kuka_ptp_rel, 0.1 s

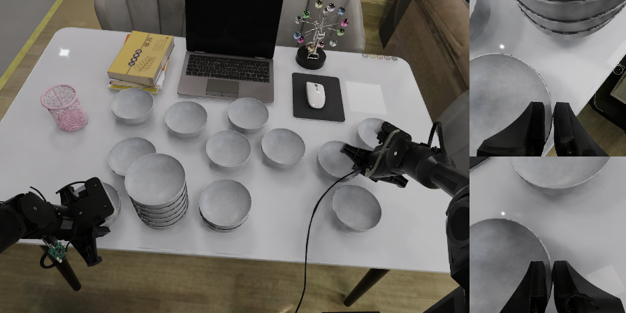R joints -11 105 -60 7 19 17, 406 -352 53, 44 -4 -90, -45 -88 -18, 6. L joints 0 81 -29 -27 31 80, 226 246 49, 32 -21 -93, -83 -53 -17, 8. Camera -9 1 691, 56 -5 -83, 2 -100 7

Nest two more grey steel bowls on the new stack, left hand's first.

R: PTP_REL {A1 1.05, A2 -2.93, A3 0.50, A4 0.23, A5 1.64, A6 1.53}
R: GRIP(0.0)
L: PTP_REL {A1 -0.09, A2 -1.58, A3 -2.87, A4 1.72, A5 3.08, A6 -3.06}
L: GRIP(0.0)
